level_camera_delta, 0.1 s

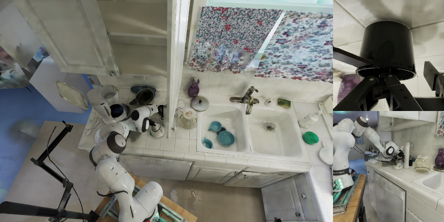R -67 1274 814, 43 67 61, -84 4 54, 42. Camera 1517, 0 85 52, 100 0 0

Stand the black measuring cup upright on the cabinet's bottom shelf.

R504507510502498497501
